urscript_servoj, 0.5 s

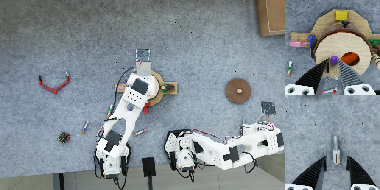R joints 86 13 7 70 -12, 16 -333 27, 0 0 -100, -16 -99 0, 23. L joints 33 13 -19 93 -59, 184 -18 88, 2 -4 -100, -9 -100 3, 7. Camera 156 -9 696, 1 1 -100, -10 -100 -1
servoj([1.4931, 0.2209, 0.1222, 1.2240, -0.2097]) # right
rq_move(203) # right
servoj([0.5734, 0.2287, -0.3272, 1.6308, -1.0235]) # left
rq_move(240) # left

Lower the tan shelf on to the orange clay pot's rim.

rq_move(204) # right
servoj([0.5820, 0.2181, -0.2253, 1.5465, -1.0370]) # left
rq_move(255) # left
